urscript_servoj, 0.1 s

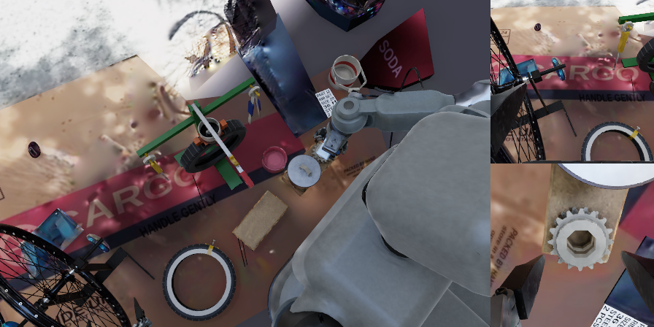R joints -84 36 7 119 -47 -26 -71, 191 -278 132, 0 0 -100, 98 18 0, 70. L joints 135 -52 -110 -122 -51 33 51, 300 451 519, 75 -31 -58, -38 -92 -1, 101. Camera 152 191 1365, 17 -19 -97, -75 -66 0
servoj([-1.4615, 0.6310, 0.1279, 2.0745, -0.8156, -0.4535, -1.2397]) # right
rq_move(79) # right
servoj([2.3556, -0.9068, -1.9250, -2.1353, -0.8945, 0.5684, 0.8875]) # left
rq_move(0) # left

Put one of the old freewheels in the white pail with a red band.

servoj([-1.4577, 0.6373, 0.1228, 2.0666, -0.8204, -0.4514, -1.2382]) # right
rq_move(80) # right
